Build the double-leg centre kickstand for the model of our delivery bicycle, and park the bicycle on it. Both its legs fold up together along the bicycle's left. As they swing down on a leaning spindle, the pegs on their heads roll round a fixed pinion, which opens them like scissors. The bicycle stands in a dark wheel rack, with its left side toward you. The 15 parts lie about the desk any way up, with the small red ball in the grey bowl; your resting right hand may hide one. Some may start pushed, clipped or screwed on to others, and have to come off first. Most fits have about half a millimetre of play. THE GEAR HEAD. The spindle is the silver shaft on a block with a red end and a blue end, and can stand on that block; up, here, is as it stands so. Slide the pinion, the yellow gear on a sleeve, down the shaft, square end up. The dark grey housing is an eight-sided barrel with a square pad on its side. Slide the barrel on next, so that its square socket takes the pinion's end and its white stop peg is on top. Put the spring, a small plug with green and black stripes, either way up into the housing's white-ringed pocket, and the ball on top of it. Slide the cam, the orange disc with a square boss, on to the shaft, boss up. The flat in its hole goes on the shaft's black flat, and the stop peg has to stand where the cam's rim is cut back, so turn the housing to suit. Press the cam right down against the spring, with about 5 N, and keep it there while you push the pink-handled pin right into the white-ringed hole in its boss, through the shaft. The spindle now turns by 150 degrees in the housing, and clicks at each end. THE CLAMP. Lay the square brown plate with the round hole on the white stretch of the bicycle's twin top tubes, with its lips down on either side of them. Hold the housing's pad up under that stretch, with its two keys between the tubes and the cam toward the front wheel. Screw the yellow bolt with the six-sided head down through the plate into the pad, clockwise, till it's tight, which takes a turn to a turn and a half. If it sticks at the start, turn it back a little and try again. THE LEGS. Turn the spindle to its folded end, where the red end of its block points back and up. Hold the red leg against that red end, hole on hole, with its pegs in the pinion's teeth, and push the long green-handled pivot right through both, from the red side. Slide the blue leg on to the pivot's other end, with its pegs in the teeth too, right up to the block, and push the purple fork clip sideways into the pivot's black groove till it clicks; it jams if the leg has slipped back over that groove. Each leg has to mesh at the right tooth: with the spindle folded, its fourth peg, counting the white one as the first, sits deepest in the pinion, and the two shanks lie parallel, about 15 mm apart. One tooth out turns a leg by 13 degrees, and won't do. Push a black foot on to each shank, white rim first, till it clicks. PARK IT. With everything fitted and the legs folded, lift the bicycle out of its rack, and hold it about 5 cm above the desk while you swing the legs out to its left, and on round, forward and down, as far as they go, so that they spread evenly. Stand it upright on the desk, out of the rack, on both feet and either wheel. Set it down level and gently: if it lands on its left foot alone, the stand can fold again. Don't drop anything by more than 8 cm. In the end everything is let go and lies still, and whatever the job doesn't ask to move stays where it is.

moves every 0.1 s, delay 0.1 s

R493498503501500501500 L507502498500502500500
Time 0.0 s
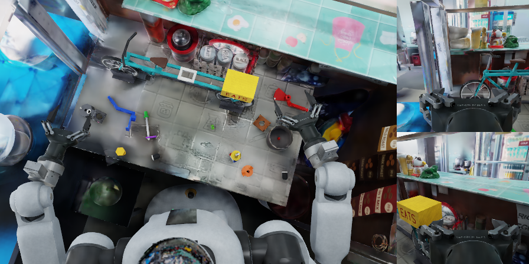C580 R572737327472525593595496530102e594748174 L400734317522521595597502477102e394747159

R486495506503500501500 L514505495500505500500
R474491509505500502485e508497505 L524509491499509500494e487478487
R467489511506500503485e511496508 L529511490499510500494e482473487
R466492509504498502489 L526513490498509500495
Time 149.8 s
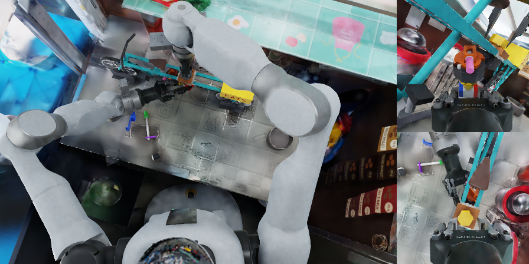C580 R489744348500600501495499600043e551641290 L491773350594508534533451419038e388690282

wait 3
R500500500500478500500
R500500500500455500500
R500500499500448500500
R500500499500448500500e511513507
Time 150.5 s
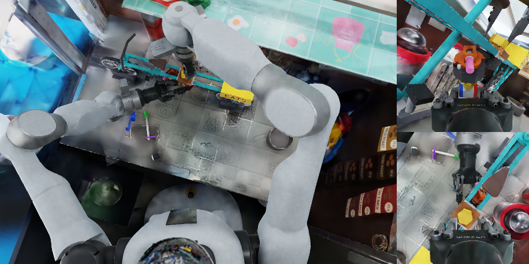C580 R489743349499600502453498588043e551641290 L491773350594508534533451419038e388690282

R498500498499448500500e515518510
R496501497498448501500
R496501498499449501500
R497500500500449501500
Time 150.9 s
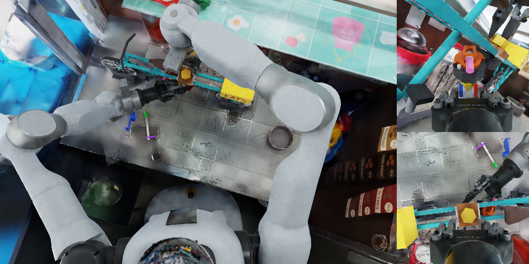C580 R489743348500600501404499529043e554646292 L491773350594508534533451419038e388690282

R496502495499471501494e511515506
R494502492499493501494e509513506
R495502494499500501482
R497501497499500501485
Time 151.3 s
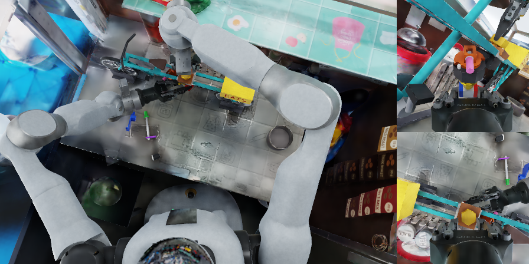C580 R488743347499600501400499495036e557649294 L491773350594508534533451419038e388690282

R499501499500500501490
R499501499500500501494
R499501499500500501494
R499500499499500500494
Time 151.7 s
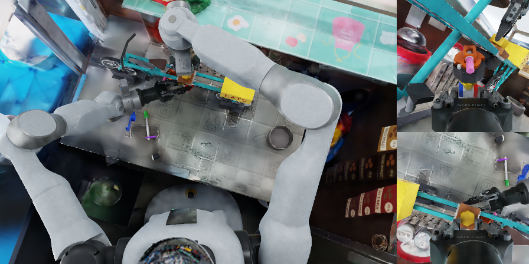C580 R487744347499600501400499494030e557650294 L491774350594508534533451419038e388690282

R499501500499500500504
hold
R499501500500523500500
R499501499500545500500
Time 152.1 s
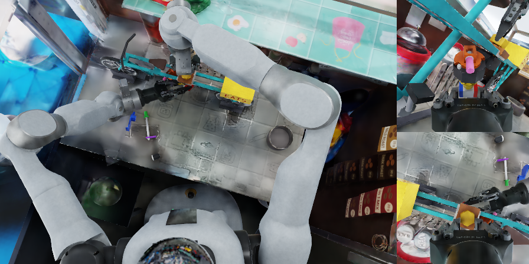C580 R487744347498600500400498502030e557650294 L491774350594508534533451419038e388690282

R500500500500552500500
R500500500500552500500
R500500500500552500500e501503501
R500500500500552500500e502505502
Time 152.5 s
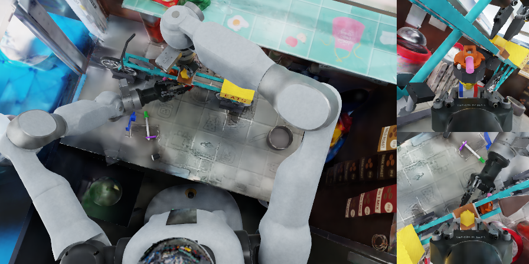C580 R488744347499600502428498570030e556647293 L490774350594508534533451419038e388691282

R500500498499552501500
R500500499499552500500
R500500499499530500514
R502499501500512498514e479478489
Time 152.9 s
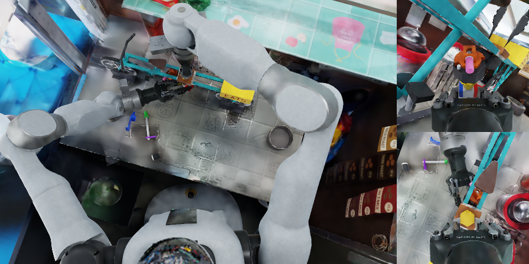C580 R487744347498600501489499599031e555645292 L491774350594508534533451419038e388691282

R504499502501502498511
R502499502
hold
hold
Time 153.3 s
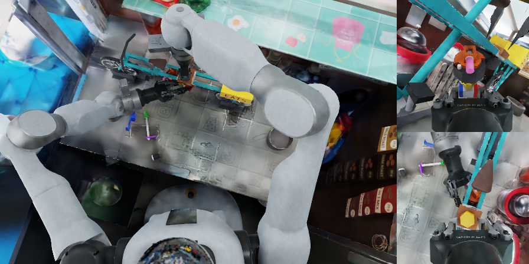C580 R488744347500600501494499600043e550640289 L491774350594508534533451419038e388691282

hold
R501500501500493500500
R501501501500485500500
R500501500500467500500
R499500500500453500500
R500499499500449500500
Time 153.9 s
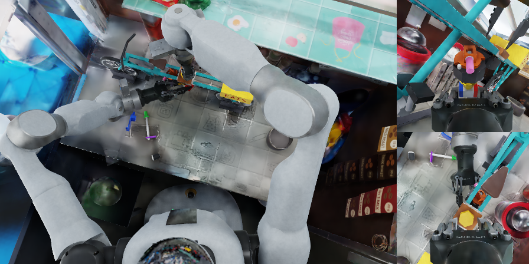C580 R488744348499600502459498591043e550641289 L491774350594508534533451419038e388691282

R499499499500449500500e514516509
R498500498499449500500e518520511
R496502496498449501500
R497501497499450501500
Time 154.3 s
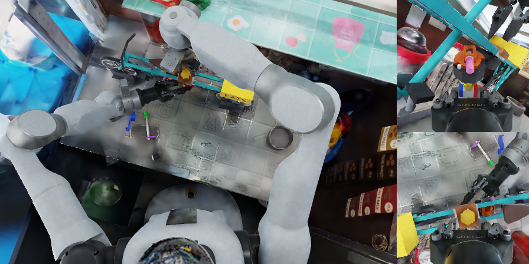C580 R488744347499600501407499537043e554645292 L491774350594508534533451419038e388691282

R498500498499449501500
R498501497499471500480e512517507
R498501497499493501480e509513506
R497502498499500501486
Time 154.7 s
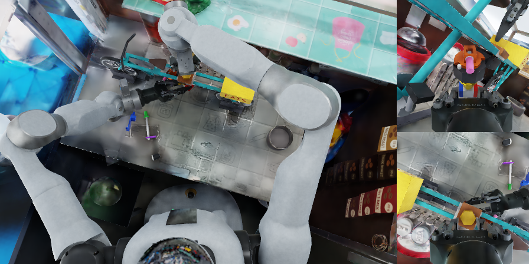C580 R488744347499600501401499485036e557649293 L491774350594508534533451419038e388691282

R499501498500500501490
R499501498500500500491
R499501498499500500491
R499502499
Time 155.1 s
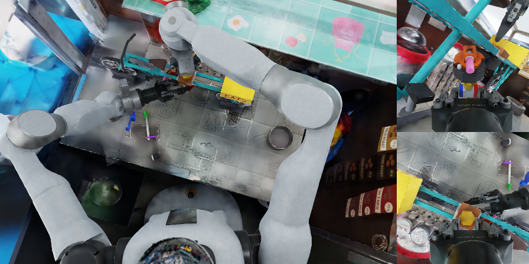C580 R488744347499600501401499485034e558650294 L491774350594508534533451419038e388691282

R499502499
R499502499500519500490
R499502499500538500490
R499501499500544500490e499501501
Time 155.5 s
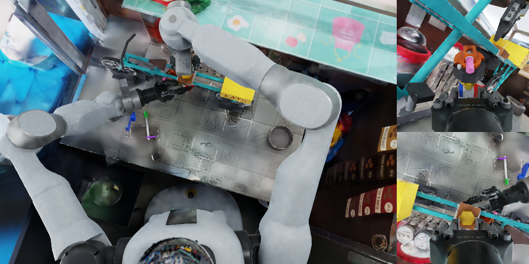C580 R487744347499600501400499504034e557649294 L491774350594508534533451419038e388691282

R499501499500544500490e501504502
R499501499499545501490
R499501499499545501490
R499501500500544501490
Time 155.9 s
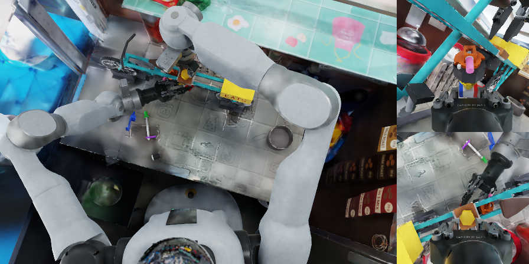C580 R488744347499600502425499566034e557649294 L491774350594508534533451419038e388690282

R499501500500544500490
R499501499500544500490
R498502498499544500490
R498501498499525501514
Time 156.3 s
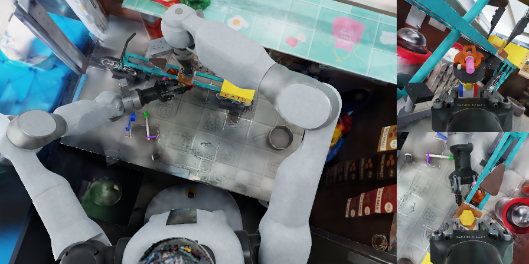C580 R488744348499600502480498598034e556648293 L490773350594508534533451419038e388690282

R501501499500509498510e481481490
R504500500501502498507
R503499502
R502498501
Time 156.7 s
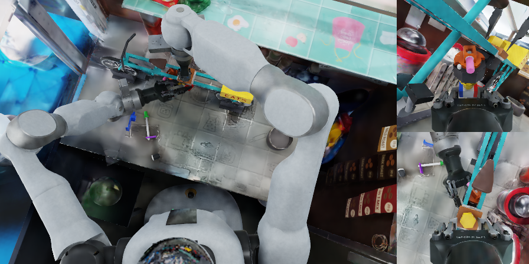C580 R488745347500600501495499600043e550641290 L491773350594508534533451419038e388690282

R501498501
R501498501
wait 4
R500500500500482500500
R500500500500465500500
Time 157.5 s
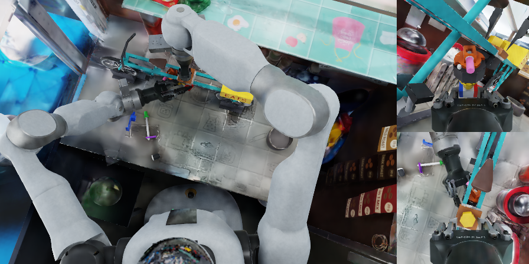C580 R488745348500600502490498599043e550640289 L491773350594508534533451419038e388690282

R500500500500459500500
R499500500500459500500
R499500500500477500500e510513507
R498501500500494500500e511514508
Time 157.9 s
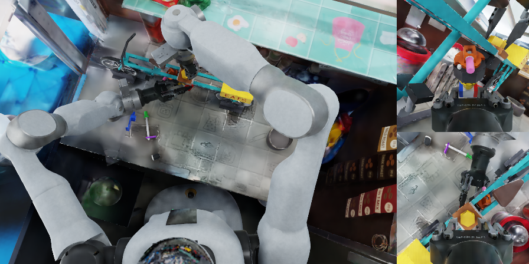C580 R488745348500600502440498580043e550640289 L491773350594508534533451419038e388690282

R497502499499500501472
R498500500499500501472
R499499501500500501480
R499500500500500500487
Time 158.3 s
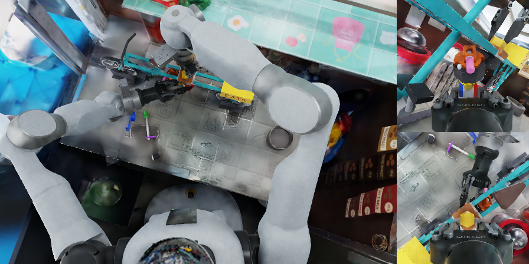C580 R488745347499600501438499579030e552644291 L491773350594508534533451419038e388690282

R499500500500500500487
R499500500500500500487
R499500500500519500490
R499500500500538500490
R499500500500532500490
R499500500500520500490e502502501
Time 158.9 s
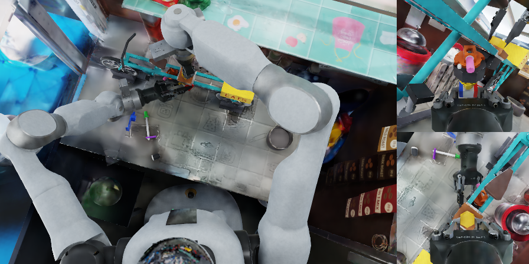C580 R488745348500600502467499594030e552644291 L491773350594508534533451419038e388690282

R499500500500516501490
R499500499500516501490
R499500499500516501490
R499500499500516500490
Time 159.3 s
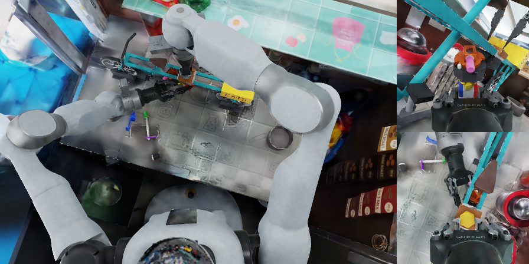C580 R488745348499600502491498600031e552643291 L491773350594508534533451419038e388690282

R501500500500509498490
hold
hold
hold
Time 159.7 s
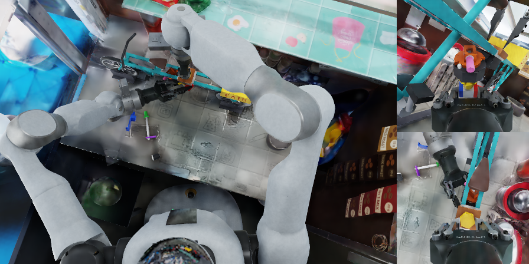C580 R488745348500600502502498600032e545637287 L491773350594508534533451419038e388690282

hold
L500500500499499500490
L500500501498498500490
L499500501496495501490
L499500501495493502490
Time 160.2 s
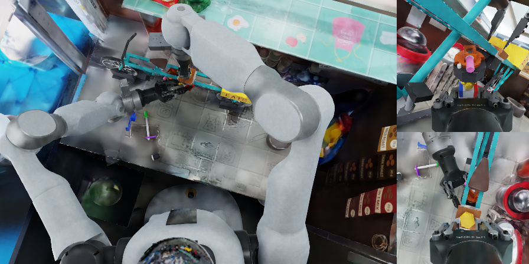C580 R488745348500600502502498600032e545637287 L491774350593509535535450421038e388690282

L499500501493492502490
L499500500492491501490
L499500500493491501490
L499500500494492502490
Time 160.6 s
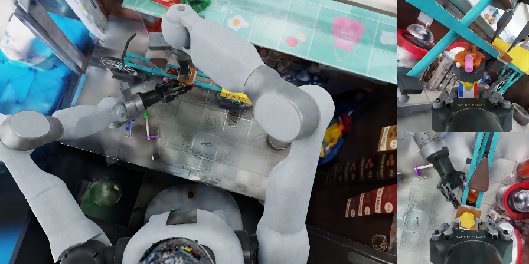C580 R488745348501600502502498600032e545637287 L490774350589515544544444430038e386685281

L499500500495495501490
L499500500496496500490
hold
hold
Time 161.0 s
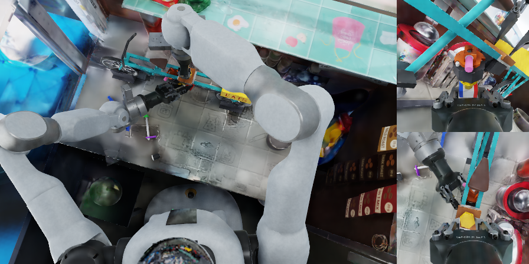C580 R488745348500600502502498600032e545637287 L490774350585518549549441436038e385683280

hold
hold
R500500500500500500514 L499500500500500501514
R500500500500500500512 L499500500500500501514
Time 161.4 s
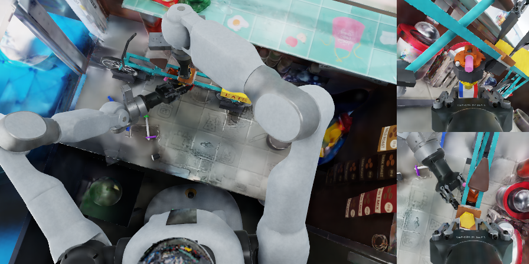C580 R488745348500600502502498600032e545637287 L490774351585519550550441437038e385683280

R500500500500500500510 L500499500500500500512
L501501498
L501501498
L502501498
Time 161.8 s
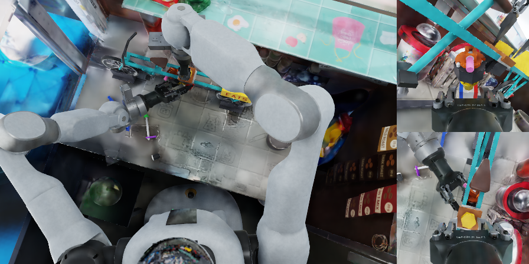C580 R488745348500600502502498600043e545637287 L489774351584519550550441437051e385682279

hold
R500495499 L494499495
R500489498 L487497492
R500486495501499502500 L476494488500500502500
R499488491501499503500 L472492483500501503500
R500493491e502489491 L480494487e481492482
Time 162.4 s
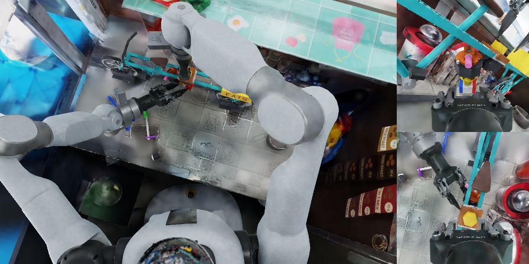C580 R488741346499600502502498600043e547635285 L483773347585520549551442437051e381679276

R499502487500498503500e504490492 L483497485498503506488e483486482
R501509483500497504500 L480496482497504511488
R502514476499498505500 L479494483497505513479
R500513475500498505500 L484498481497505514485
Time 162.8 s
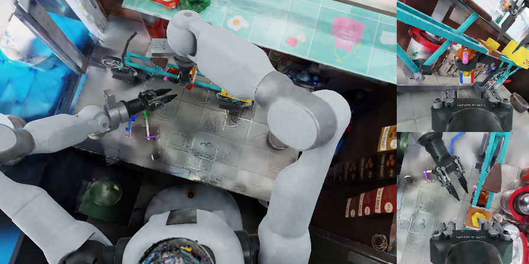C580 R487742341493600502500498600043e551632283 L475772340584532544554446436039e375671269

R499516471499497505500e513494493 L489498488498504511488
R499521466497497505500e509495494 L494498491498503507495
R500500500500500500500 L500500500500500500500
R500500500500500500500 L500500500500500500500
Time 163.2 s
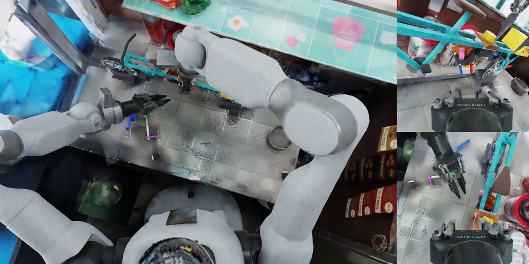C580 R486744335486599503498497600044e556630280 L471771335581543539558451435025e375662265

R496491510503501501500 L498502498
R499501498 L499498501
hold
Re505503502
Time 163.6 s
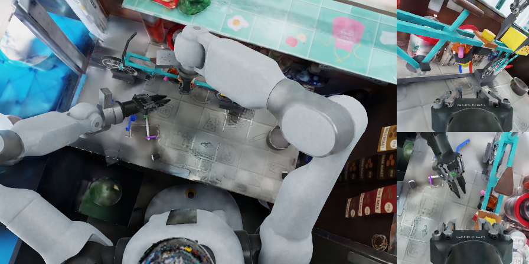C580 R486743336486599505499495600044e555629280 L471771335581543539558450435025e375662265

Re505503502
hold
hold
hold
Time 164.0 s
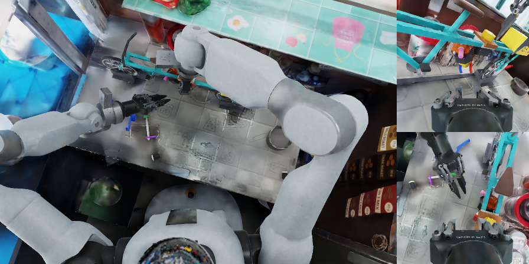C580 R485743336486599504499495600044e556630280 L471771335581544539558451435025e375661265

hold
R501500496 L497502496499501503500
R500499492 L494503493499502506500
R499500485500499501500 L490504488498504510500
R498500480e499487488 L488506484497506513500
R497505479499499503500e499489489 L490504487498505511500
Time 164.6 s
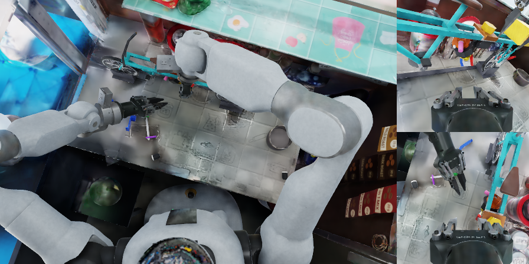C580 R485744332485599505499495600044e558629279 L467773332577554535560455434025e376656264

R498510482500498503500 L492503490499504508500
R497514483499498504495 L496502494513514510500
R495515483498498505495 L499500498528525512500
R494515484498497506494e506503502 L501500499533528512500e508494503
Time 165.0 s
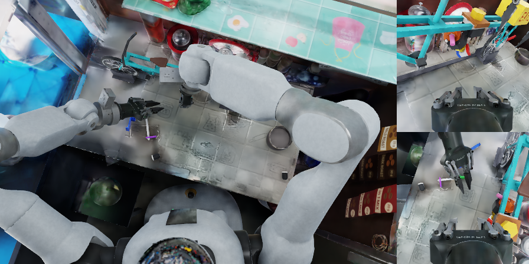C580 R484748326480598504496495600042e560628277 L465774328573561530554475420025e380649264

R494515484499497506500e505503502 L499501499533528513500e507495503
R496515485499498505495 L501499500532528513500
R495516483498498505500 L501499500532528513500
R494516484498498505500 L501499499533529512500e499500499
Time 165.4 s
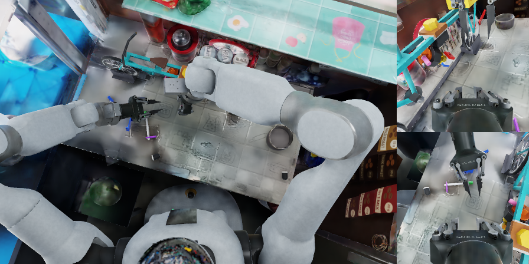C580 R481753320472596502493496600036e563630279 L466773328573562529515527405025e384647266

R494516484499498506500 L500500498532529512500e490505495
R494515484499498506500 L501499502532527512500
R495515483498498505500 L502499501533528512500
R495515484498498505493 L502499499532528512500
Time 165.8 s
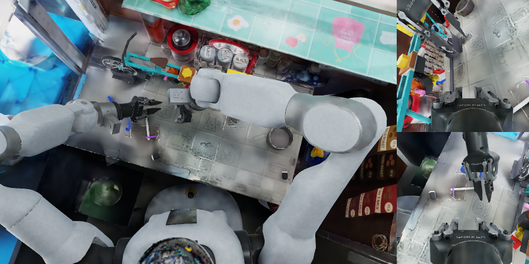C580 R479759314464593500491496599035e567634281 L466773327573562527468567433025e384646265

R495516485499498505493e515518509 L501500499532528512500e493504497
R496516484499498505493e516520510 L498502496517517509500e495501496
R494515483498497506500 L496502496503505505500
R493514484498497506500 L492505490498503508500
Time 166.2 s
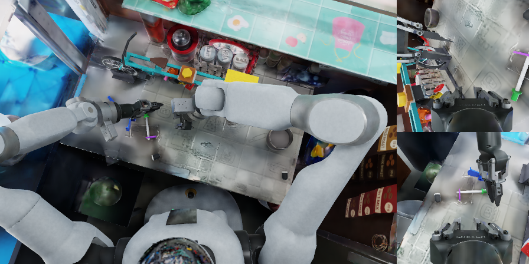C580 R477765309457590498488497599027e571640284 L466773326572565526442576472025e383646265

R494515485499498505500 L488508485498505512500
R493517487499498504500 L486509481497507515500
R490517489499498504500e503520511 L484510480496507516500
R487518494e498522513 L484510480496506516500
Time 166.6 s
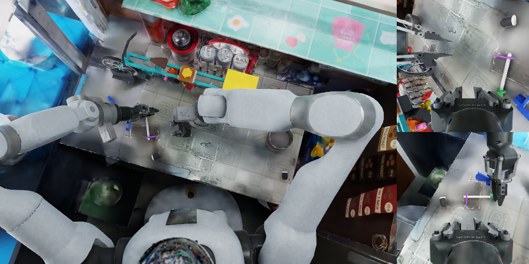C580 R474771304451587495485497599026e572646288 L461777320561577518427563474025e389640264

R483517497 L484510480496506516500
R482517501 L485509480497507515500e518487500
R484515501 L487508483497506513500e514491501
R487511501e495517509 L491506487498504509500
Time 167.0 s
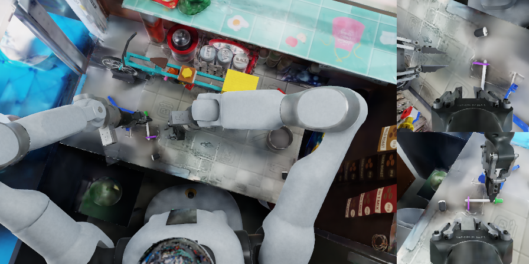C580 R468778302450586495484497599026e570653293 L454781312543590510413544478025e398633265

R489509502e499518508 L494504490498503507500
R490507502 L494504491498503507500
R492506503 L495503493499503506500
R493506501 L496503494499502504500
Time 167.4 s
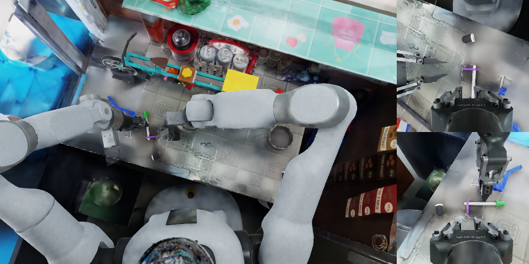C580 R464782303450586495484497599026e568659296 L451783308533594506408534481025e402631265

R494506501e501513504 L496503494499502504500
R494505501e503515504 L496503494499502504500
R493504502 L496503494499502504500
R495503503 L497502496499501504500
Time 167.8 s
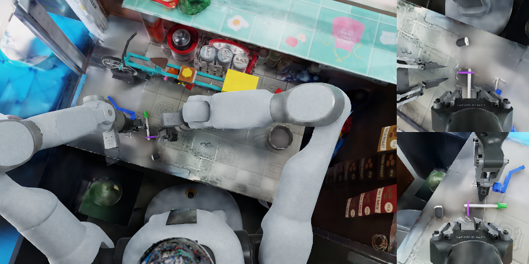C580 R462784302450586494484497599026e567663297 L449785306528596503405528484025e405630266

R498502502 L499500498e495502499
Le491503498
hold
hold
